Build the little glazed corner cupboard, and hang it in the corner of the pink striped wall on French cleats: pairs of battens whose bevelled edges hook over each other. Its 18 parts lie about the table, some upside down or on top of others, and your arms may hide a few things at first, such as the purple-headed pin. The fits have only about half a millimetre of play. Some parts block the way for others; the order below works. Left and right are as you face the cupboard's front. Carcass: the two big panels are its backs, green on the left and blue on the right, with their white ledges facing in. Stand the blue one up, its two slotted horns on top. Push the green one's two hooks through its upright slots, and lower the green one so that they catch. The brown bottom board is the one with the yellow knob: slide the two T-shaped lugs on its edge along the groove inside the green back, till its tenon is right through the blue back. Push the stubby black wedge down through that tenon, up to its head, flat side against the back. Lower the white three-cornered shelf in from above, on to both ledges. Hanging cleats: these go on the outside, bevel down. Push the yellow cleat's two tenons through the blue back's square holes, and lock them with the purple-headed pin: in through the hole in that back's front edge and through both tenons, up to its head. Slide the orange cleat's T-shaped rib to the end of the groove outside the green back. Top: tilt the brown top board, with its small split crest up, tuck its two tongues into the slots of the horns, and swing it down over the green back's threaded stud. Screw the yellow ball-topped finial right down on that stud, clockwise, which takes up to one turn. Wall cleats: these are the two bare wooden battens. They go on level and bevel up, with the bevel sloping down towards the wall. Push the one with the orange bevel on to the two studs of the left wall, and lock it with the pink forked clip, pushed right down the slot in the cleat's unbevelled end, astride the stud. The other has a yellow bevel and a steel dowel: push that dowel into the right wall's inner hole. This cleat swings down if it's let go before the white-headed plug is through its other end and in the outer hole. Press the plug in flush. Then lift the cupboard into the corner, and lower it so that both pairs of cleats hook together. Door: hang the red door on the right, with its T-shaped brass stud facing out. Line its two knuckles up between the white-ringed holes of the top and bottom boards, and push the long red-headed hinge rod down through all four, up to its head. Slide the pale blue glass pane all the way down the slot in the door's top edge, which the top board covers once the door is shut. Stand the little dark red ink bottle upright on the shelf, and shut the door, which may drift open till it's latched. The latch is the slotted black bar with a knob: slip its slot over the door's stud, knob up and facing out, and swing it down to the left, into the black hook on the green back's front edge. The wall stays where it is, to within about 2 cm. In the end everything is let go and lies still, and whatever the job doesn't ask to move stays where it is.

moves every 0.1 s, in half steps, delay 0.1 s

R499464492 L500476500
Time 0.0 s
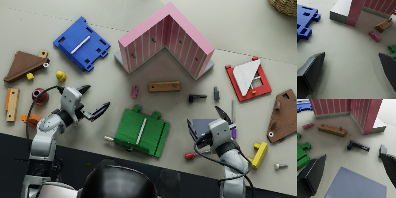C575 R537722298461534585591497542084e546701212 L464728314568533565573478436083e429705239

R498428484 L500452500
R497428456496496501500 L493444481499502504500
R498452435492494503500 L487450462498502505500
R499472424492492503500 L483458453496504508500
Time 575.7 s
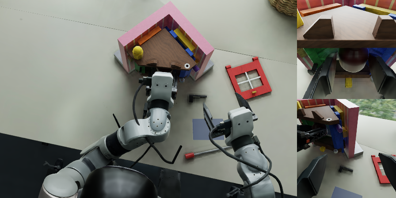C575 R544692301472528592595499530080e562685214 L511698327512525596599500488045e467703266

L493498522
L492496520
L494496519
L495496523504496501490
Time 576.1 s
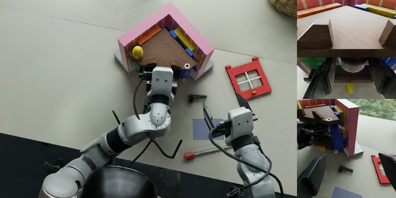C575 R544692301472528592595499530080e562685214 L511698330512525596599500488045e467702267

L495496523
L494494519
L492494513
L493494509
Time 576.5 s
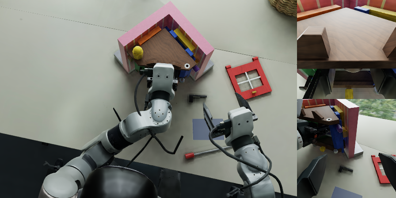C575 R544692301472528592595499530080e562685214 L512698332511525596599500488045e467701268

L492494507
L492494507
L492494507
L496496506
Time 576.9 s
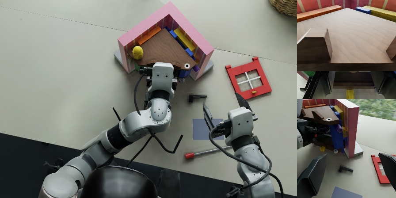C575 R544692301472528592595499530080e562685214 L511698332511525596599500489045e467701268

L497498503
hold
hold
hold
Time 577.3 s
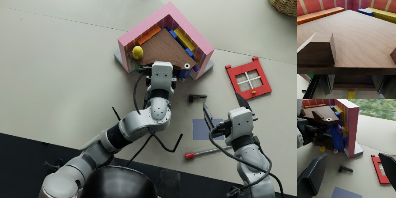C575 R544692301472528592595499530080e562685214 L511698333510524597599500489045e467700269

L501500504
L501500510
L501500515
L501502515
L500506511
L501508508
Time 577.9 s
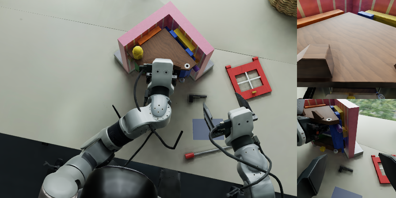C575 R544692301472528592595499530080e562685214 L511698335510524597599500489045e467700269

L499506504
hold
hold
hold
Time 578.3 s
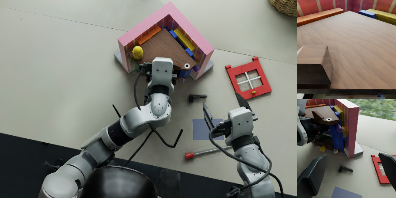C575 R544692301472528592595499530080e562685214 L511698336510524597599500490045e467700270

L500502500500500500514
L500502500500500500510
L500502500500500500508
hold
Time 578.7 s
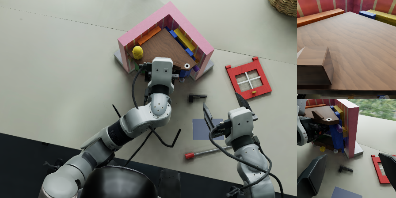C575 R544692301472528592595499530080e562685214 L511698336510523597599499490055e467700269

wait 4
L500498483
L499492466
L498492471
L505490471
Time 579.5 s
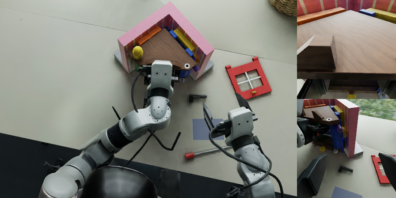C575 R544692301472528592595499530080e562685214 L510697333510523597600500490055e467701268

L506494470
L506494468
L507496476
L506498481
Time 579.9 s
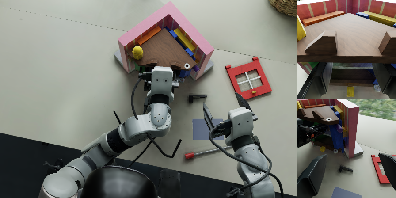C575 R544692301472528592595499530080e562685214 L510695329509522597600500491055e467702267

L506498481
L505498479
L505498479
L505498479
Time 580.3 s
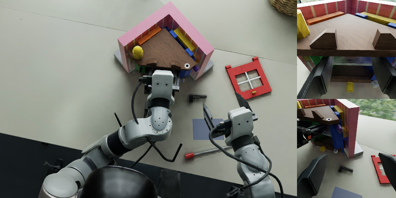C575 R544692301472528592595499530080e562685214 L510695327509522597600500491055e468702266

L506498481
L506500487
L506504492
L504506494
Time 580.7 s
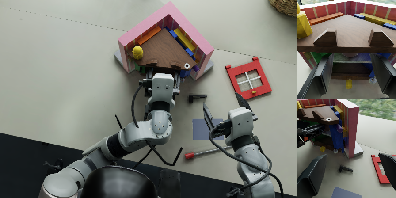C575 R544692301472528592595499530080e562685214 L511694325509521597600500491055e468703265

L504504494
L504504494
L504504494
L503504497
L504502499
hold
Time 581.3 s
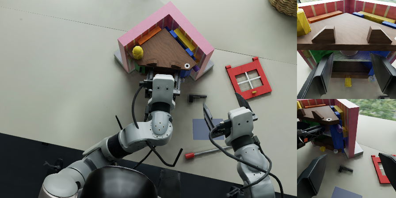C575 R544692301472528592595499530080e562685214 L511694324510522597599500490055e468703265

hold
hold
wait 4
R512512504498516501460 L487494494501514504500
R524522507496532501460 L475490490503528509500
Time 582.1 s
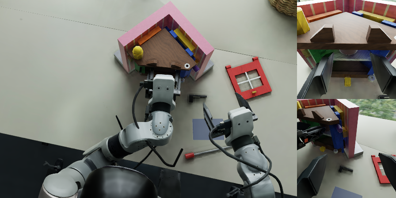C575 R545692302474528593596499527067e561686214 L511695324512523597599501488055e465703265

R527532510494540502472 L466488482507538513500
R523532511492540503491 L467492480507540513500
R523534511493540505500 L464500477504540511500
R523536511491540505500 L462504477504542511500
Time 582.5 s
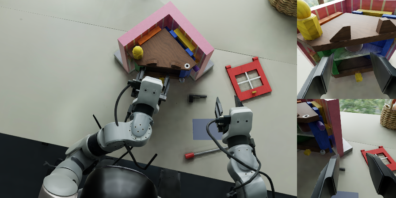C575 R551697304498530595600500502039e559691216 L505695321531522593594511466055e452704266

R523538511493542505500 L455510476504542511500
R521536512493540505500 L452516477504540511500
R522538509491540505500 L448522472505540509500
R524536508492540503500 L446524473506538506500
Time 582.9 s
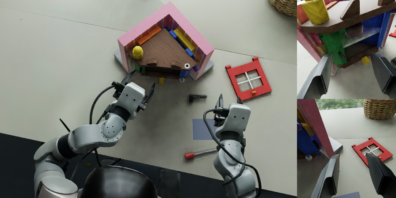C575 R555702306520534592597504477039e555696221 L497701316552527581580518442055e434701263

R515526505494526502500 L460508484510526503500
R513522506494522500500 L459504487511520500500
R513518508496524499500 L450514484509518501500
R512522509496526501500 L433528484509516507500
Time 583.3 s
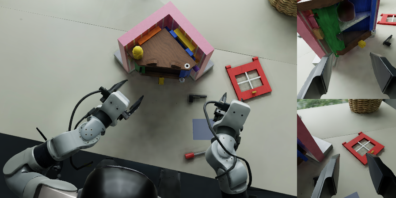C575 R558706307533537587593505462039e551700225 L490706311563528572570519431055e422696255

R515528507494532502500 L451514481505516496500
R520528510494536502500 L463510479499514490500
R522530514495540504500 L487504475487514481500
R524530513494540502500 L505500477482514479500
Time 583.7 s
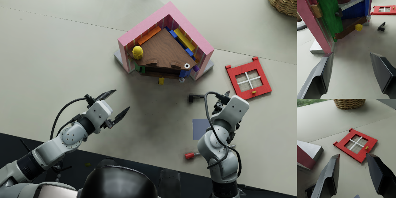C575 R562712308552541575581505441039e545703231 L482712305571529564563514423055e415691246

R521530512494540502500 L517500475474514475500
R521530512494540502500 L518506472470512475500
R521530512494540502500 L519508470470514475500
R522528514496540501500 L518510468470514475500
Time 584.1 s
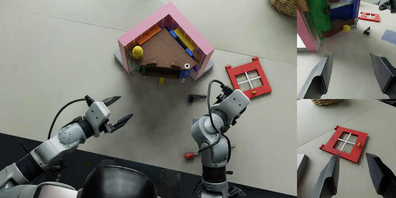C575 R566717310566545560565505425039e540705238 L486712301580526554557495418055e415691245

R512516511497526499500 L510508480479508484500
R512512509497524499500 L509506482480506486500
R510510509497522499500 L509508482480506486500
R507510514498522501500 L509508482480508486500
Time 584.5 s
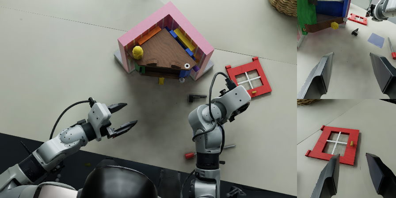C575 R570722311576548543548503412039e536704245 L490713296587523544549475417055e416693244

R504504511499514498500 L502506489488506491500
R501502510501510497500 L497502497494502496500
R500500513501510497500 L494500502
R500500517501512497500 L494500502
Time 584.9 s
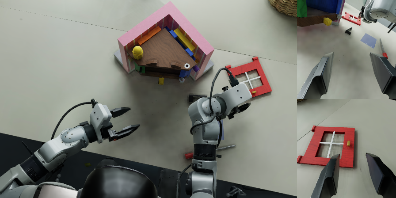C575 R572725311580550534538501408039e533702249 L491714294589522540545468417055e417694244

R502500516501514497500 L494500502
R501500515501512497500 L494500502
R498494513501506497500 L495500504
R494490513 L495500504e495492504
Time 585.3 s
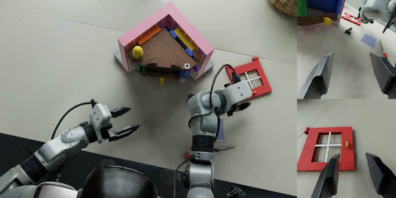C575 R574727311582551525529500404039e532700253 L491714294589522540546468417055e416694244

R490486514 L495500504
R489484517505496496500
R489482517505496496500
R489482517503494497500
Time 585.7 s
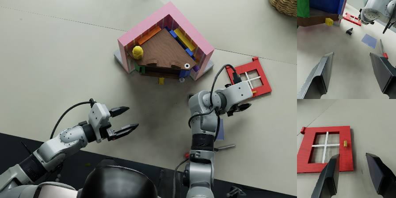C575 R574727311583551525529500404039e532700254 L490714294589522541546468417055e416693244

R492486513503496497500
R493490509
R498494505
hold
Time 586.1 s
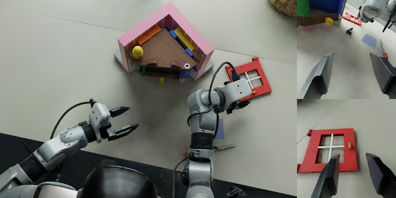C575 R573725313583549526530501405039e532699254 L490714294589522541546468417055e416693244

hold
hold
R514506504
R525512506
R529516505
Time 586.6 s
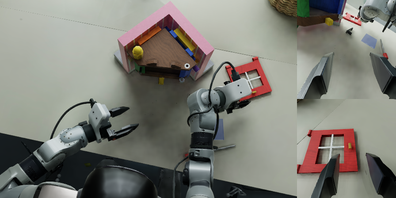C575 R574725313583549527530501405039e532699255 L490714294589522541546468417055e416693244

R526518501
R522516503
R518512504
R518510502
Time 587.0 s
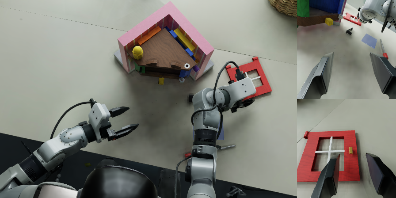C575 R578728314583549527530501405039e533697256 L490714294589522541546468417055e416693244

R517510500
R519510500
R520510502
R513506502
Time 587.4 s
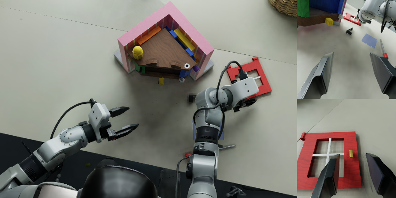C575 R580729315583549527530501405039e534696258 L490714294589522541546468417055e416693244

R510504499
R505502496
R504498499
R504498499
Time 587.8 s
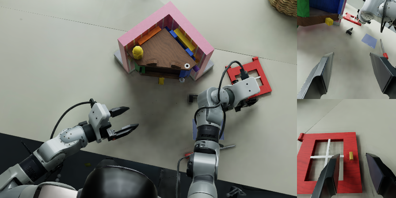C575 R581730315583549527530501405039e534695259 L490714294589522541546468417055e416693244

R505500496
R503500497
hold
hold
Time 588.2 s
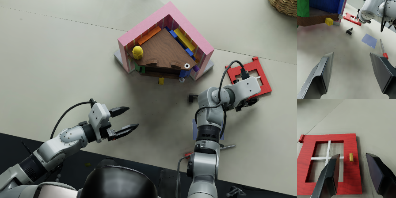C575 R581730315583549527530501405039e534695259 L490714294589522541546468417055e416693244

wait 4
R499504503
R496506506
R498504505
R496500506
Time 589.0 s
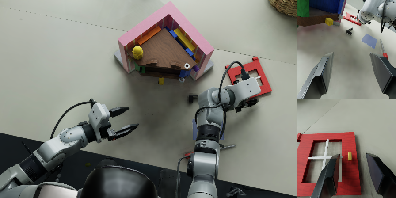C575 R581731315583549526529501404039e534695259 L490714294589522541546468417055e416693244

R497498503
R495498504
R495498504
R497500503
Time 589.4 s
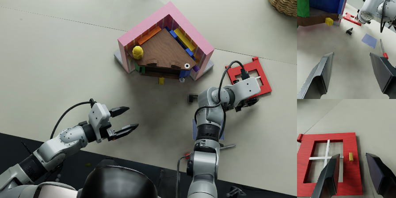C575 R581730315583549526529501404039e534695259 L490714294589522541546468417055e416693244

hold
hold
hold
hold
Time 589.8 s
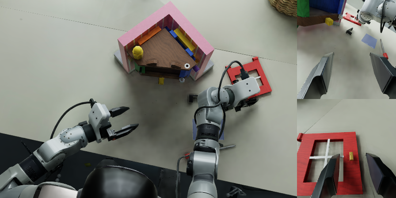C575 R581731315583549526529501404039e534694259 L490714294589522541546468417055e416693244

hold
R498496501
R500496500
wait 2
R501502497
R501502497
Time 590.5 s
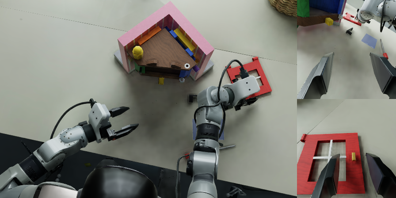C575 R581730316583549527530501405039e534694259 L490714294589522541546468417055e416693244

R501504497
hold
R501502497497500499461
R502500499499500498461
R500500500500500500475
R500500500500500500494
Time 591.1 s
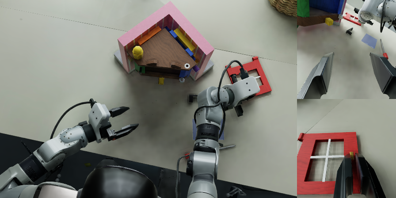C575 R581730316583549526530501405006e534694259 L490714294589522541546468417055e416693244

R500500500500500500495
R500498500500500500495
hold
hold
hold
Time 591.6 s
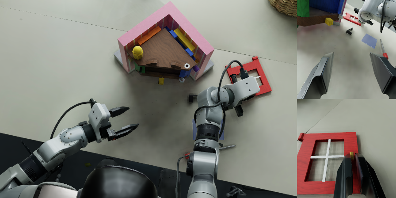C575 R581730316583549527530501405006e534695259 L490714294589522541546468417055e416693245

hold
L509502501497500503490
L513504502496500506490
L517508500494500506493
L516510498492500507500
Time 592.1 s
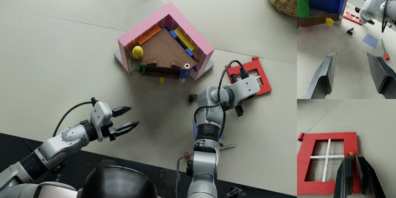C575 R581730316583549527530501405006e534695259 L492715295588524541547469418045e417693246

L519508500492500507500
L519508500491500505500
L514508497493500505500
L507506495
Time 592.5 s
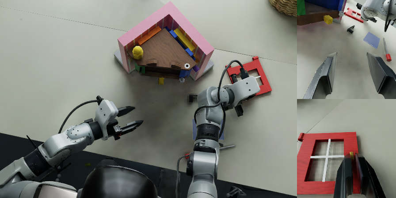C575 R581730316583549527530501405006e534695259 L494715296587529541549468419044e418694249

L503502497
hold
hold
hold
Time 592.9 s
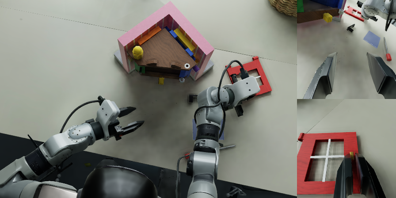C575 R581730316583549527530501405006e534695259 L495716296586530540549467419044e418694249

hold
R503492497
R506482494499502498495
R505460496
R500448500
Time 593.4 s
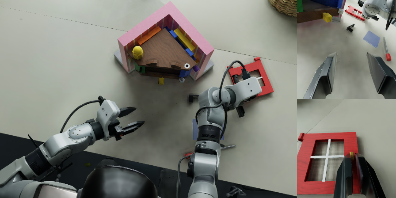C575 R582728314584549525529500404006e535695258 L495716296586530540549467419044e418694249

R499460503
R497480503
R498496501
hold
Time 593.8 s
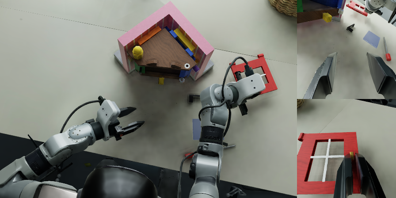C575 R582723315584549526529500404006e536696257 L495716296586530540549467419044e418694249

R501498502e502500499
R508494504503496497495e504500499
R519486506506494492495e509502495
R531474510508490487495e514502491
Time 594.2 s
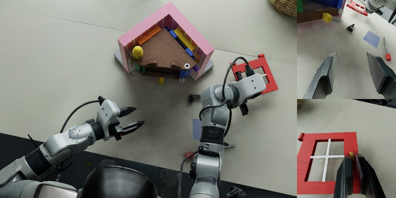C575 R583722315584547527530501405006e537696257 L495716296586530540549467419044e418694249

R539462514510488481495e520500491
R546452516513484476495e523500488
R548444517513480472495e528500482
R552432520515474469495e529500481
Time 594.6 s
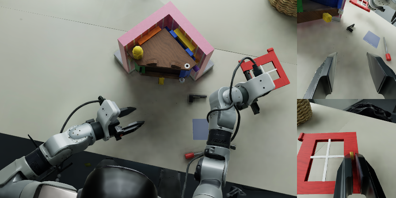C575 R591715317586535537539502408006e541696255 L495716296586530540549467419044e418694249

R548424521513470466495e532498478
R545416520512468462495e536496475
R540412518508464457495e537494472
R528408518505460454495e538492470
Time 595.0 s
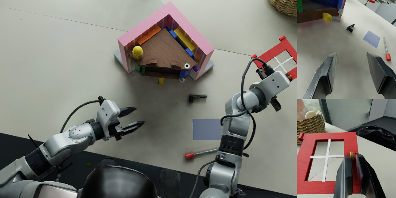C575 R599702321582514555556497417006e547695250 L495716296586530540549467419044e418694249

R514408516500456451495e539490467
R505410513495454451495e539486465
R490418514488452449495e539484465
R480428509482452449495e536480464
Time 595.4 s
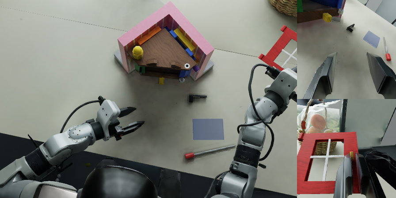C575 R601690323567496574572479434006e553693245 L495716296586530540549467419044e418694249

R470440506475452447495e536476464
R460456501469450447495e533474463
R458472496463452449495e532472463
R457486487457456451495e530470464
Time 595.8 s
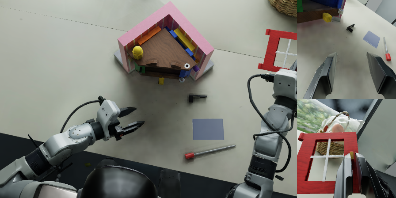C575 R594682325535496594576443470006e560688238 L495716296586530540549467419044e418694249

R459500480454460453495e526468465
R463514473450462454495e524466466
R471524466447466457495e521464469
R477530459446470460495e520464472
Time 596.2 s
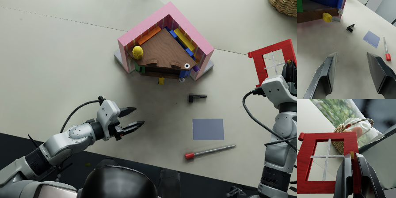C575 R587684322514517598563422505006e564683233 L495716296586530540549467419044e418694249

R485532452444474462495e516464473
R494534447447480464495e513464476
R502532444448484466495e512466479
R508528444451488469495e509468482
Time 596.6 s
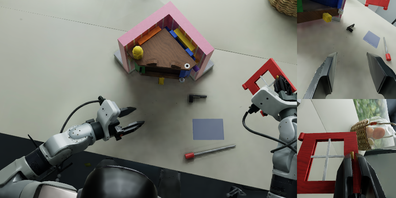C575 R582692313504548588540419543006e567677228 L495716296586530540549467419044e418694249

R512522445456490473495e507472485
R517518447462494475495e505474485
R519510453467496480495e504478488
R521500463474500481495e503480490
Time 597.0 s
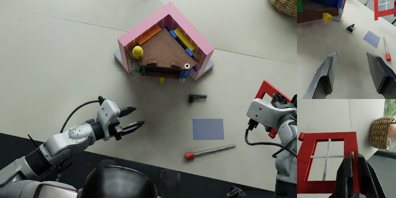C575 R582698303507572569521431570006e568672225 L495716296586530540549467419044e418694249

R519498470483502487495e502486493
R517494481490502491495e502490493
R516490490e501494496
R516482497503504497495
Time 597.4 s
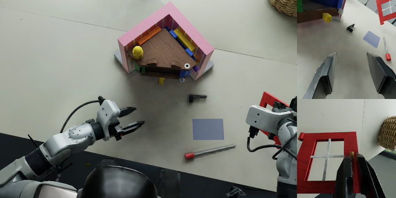C575 R583700299510578562516438577006e568670225 L495716296586530540549467419044e418694249

R515484499504506499495
R515484499504506499495
R515482501506506500495
R513484502506504500495
